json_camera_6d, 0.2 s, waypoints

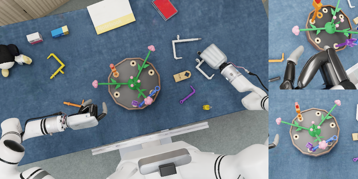R 361 -155 1005, -7 9 99, -72 -69 1, 23, tips -20 102 115, -37 123 138, -30 83 79, -44 83 63, -60 81 54. L -152 54 803, 29 -41 86, 95 20 -23, 48, tips 21 91 129, 41 133 142, 32 81 77, 43 81 61, 56 86 48. Camera 1008, 0 -10 -99
{"right": {"position": [0.361, -0.155, 1.005], "rotation": [-0.690, 0.714, -0.117, -0.720, -0.694, 0.011], "gripper": 0.023, "thumb": [-0.020, 0.102, 0.115], "index": [-0.037, 0.123, 0.138], "middle": [-0.030, 0.083, 0.079], "ring": [-0.044, 0.083, 0.063], "little": [-0.060, 0.081, 0.054]}, "left": {"position": [-0.152, 0.054, 0.803], "rotation": [0.073, -0.889, -0.453, 0.953, 0.196, -0.230], "gripper": 0.048, "thumb": [0.021, 0.091, 0.129], "index": [0.041, 0.133, 0.142], "middle": [0.032, 0.081, 0.077], "ring": [0.043, 0.081, 0.061], "little": [0.056, 0.086, 0.048]}}

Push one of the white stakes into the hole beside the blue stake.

{"right": {"position": [0.360, -0.154, 1.012], "rotation": [-0.688, 0.716, -0.117, -0.722, -0.692, 0.010], "gripper": 0.022, "thumb": [-0.020, 0.102, 0.114], "index": [-0.037, 0.122, 0.138], "middle": [-0.030, 0.083, 0.079], "ring": [-0.044, 0.083, 0.063], "little": [-0.060, 0.081, 0.054]}, "left": {"position": [-0.152, 0.054, 0.803], "rotation": [0.073, -0.889, -0.452, 0.953, 0.195, -0.230], "gripper": 0.053, "thumb": [0.020, 0.091, 0.128], "index": [0.041, 0.133, 0.142], "middle": [0.032, 0.081, 0.077], "ring": [0.043, 0.081, 0.061], "little": [0.056, 0.086, 0.048]}}
